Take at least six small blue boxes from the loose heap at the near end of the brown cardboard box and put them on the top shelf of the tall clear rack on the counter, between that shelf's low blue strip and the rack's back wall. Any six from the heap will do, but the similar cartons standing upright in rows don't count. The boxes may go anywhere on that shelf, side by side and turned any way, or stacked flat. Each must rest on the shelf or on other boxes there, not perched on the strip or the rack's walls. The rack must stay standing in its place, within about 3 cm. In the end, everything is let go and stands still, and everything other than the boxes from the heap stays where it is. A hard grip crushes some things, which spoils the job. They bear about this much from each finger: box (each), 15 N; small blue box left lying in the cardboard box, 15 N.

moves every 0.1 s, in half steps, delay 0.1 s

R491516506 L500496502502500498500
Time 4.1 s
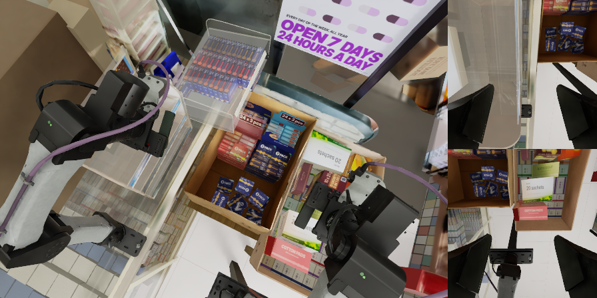C572 R553647258521589541590499456087 L452645309521587544591499458087

R485534514 L503492503503500497500
R474554522498504502500 L504482507509502494500
R468556530502508500500 L505472511514502491500
R473544528505510497500 L505468513516502488500
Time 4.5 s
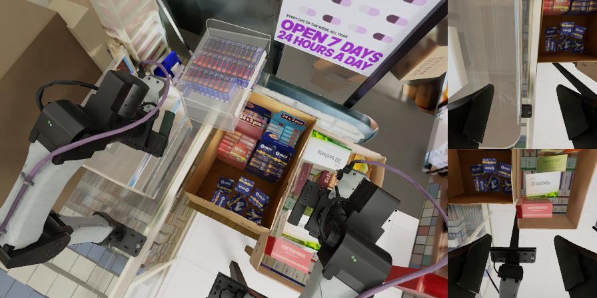C572 R549657260516592536591501458087 L452645310521587544591499458087

R476544530505514497500 L501456516520502487500
R478548531505518497500 L498446519523500485500
R475556534504520499500 L494436522529500481500
R481540527504518499500 L494438518527500484500
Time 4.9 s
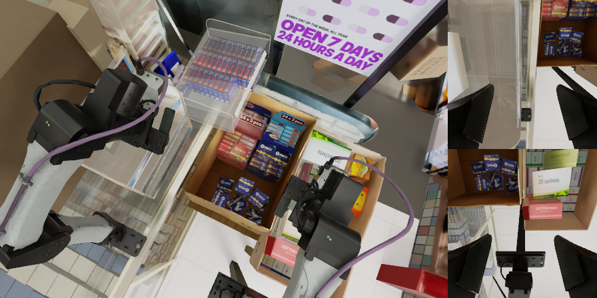C572 R543668264516593532589501454087 L452643312524584549591498458087

R484538528504520499500 L492432518529500483500
R482546531502520500500 L489426523531500483500
R472566533498520502500 L486420528535498480500
R479554527498518502500 L489428523531500483500
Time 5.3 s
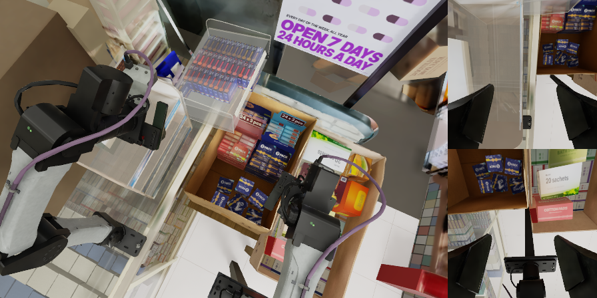C572 R539675267516594530586501449087 L450637314527578556592497460087

R482558531497520503500 L486422521533500483500
R483562532497520505500 L482414522535498482500
R472576533495520505500 L477406526539496481500
R479562525495516505500 L482416520535498482500
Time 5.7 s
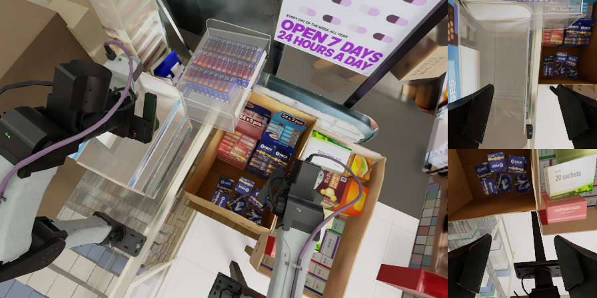C572 R535684271516595527583502444087 L448631317529572563592497462087

R479560527495518503500 L477412517537496484500
R478564529497518503500 L471408519539496483500
R470578531493520506500 L464396522543492482500
R476566522493516504500 L471408517540496485500
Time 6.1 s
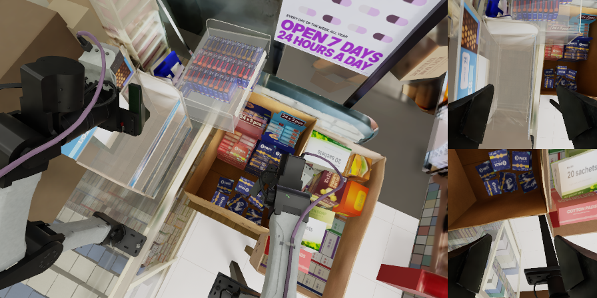C572 R530695275513597521578503438087 L442623321528561574594496467087

R478564523495518503500 L470402511540496485500
R479566525495518503500 L465400510542494487500
R471580527493518506500 L455392512544490486500
R478566519493516504500 L467406507541494489500
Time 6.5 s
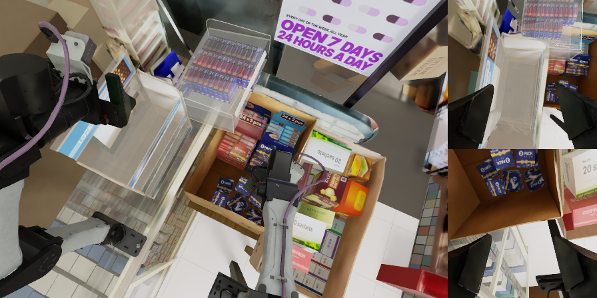C572 R526706279512598517574503433087 L437615323526551582596496472087

R477568515493516506500 L466402501541494491500
R476568520493518506500 L463400498541492493500
R468582523492518508500 L452394498543490493500
R472570512491514506500 L460406496540492493500
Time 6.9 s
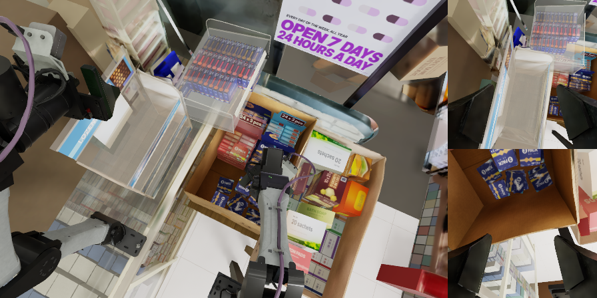C572 R523716282510599513569502428087 L431606324522540589597497477087

R470568513492514508500 L461406490540492493500
R470570515492516508500 L463406488540492495500
R465584518490518510500 L456400487542490497500
R472564512492514508500 L468412486536494496500
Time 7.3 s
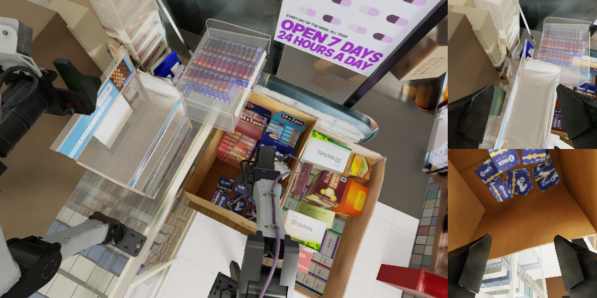C572 R520728284509599507564500423087 L424600324516530594599498484087

R471560519496514509500 L472412484536494498500
R473560524498514509500 L471414482536494498500
R472566522496514509500 L469418482534494499500
R473576518492514512500 L471422480533494499500
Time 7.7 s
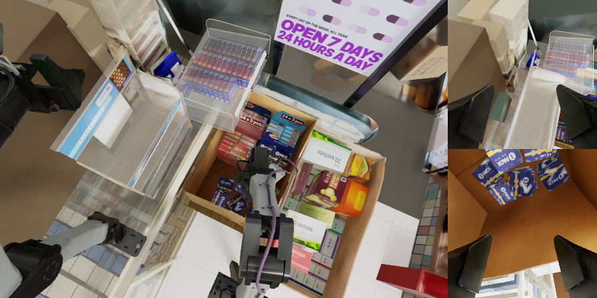C572 R517738285507600504560499420087 L419594323511523597599499489087

R475578518492516512500 L479424478531496499500
R480554519496512509500 L487434480527500500500
R488556509496512509500 L492442483525500501500
R494556501496512509500 L497450484523502501500
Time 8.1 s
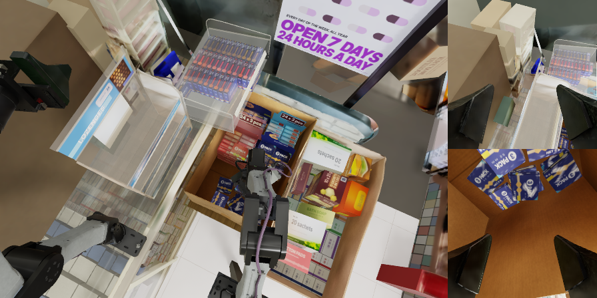C572 R515749286503600500555498417087 L416590322508518598600499492087

R500570498496510509500 L499452486520502500500
R502574491493510508500 L499456486520502500500
R505558493495508507500 L500460490518502500500
R506548499497508507500 L500464490516502501500
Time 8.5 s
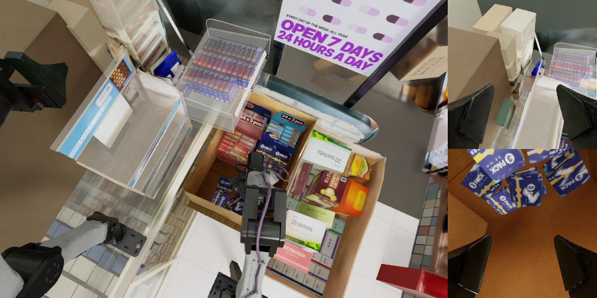C572 R515758285501600498553498415087 L416588322509515599600499491087

R504540501499506504500 L501476494510502500500
R502540498497506505500 L500490500
R501532496497504505500 L501500504
R501528496497504505500 L499504504
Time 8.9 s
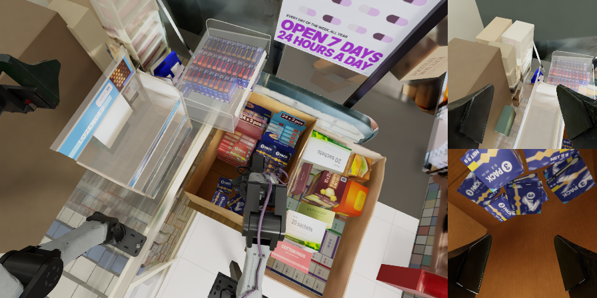C572 R515765285500600498552499415087 L416584320510508599600500490087

R502524498497504503500 L499504504
R502524498497504503500 L499504504
R501526494495504503500 L501504504
R500526492495504503500 L500502502
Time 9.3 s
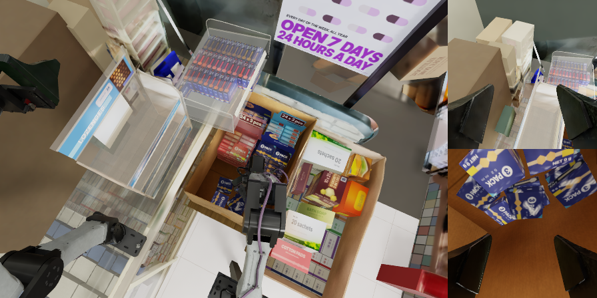C572 R516767286500600499552499415087 L416584320510508599600500490087

R500524492495504503500
R500518492495504503500
R499514494495504503500
R499510494495504503500
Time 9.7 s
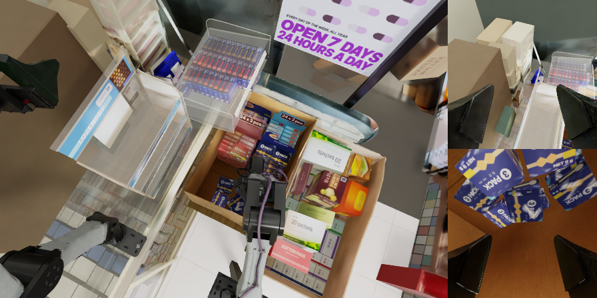C572 R516769286500600499552499415087 L416583320510507599600500490087

R501510494495504503500
R500510492495504503500
R500510490495504503500 L500504500
R499508488495504503500 L500504500
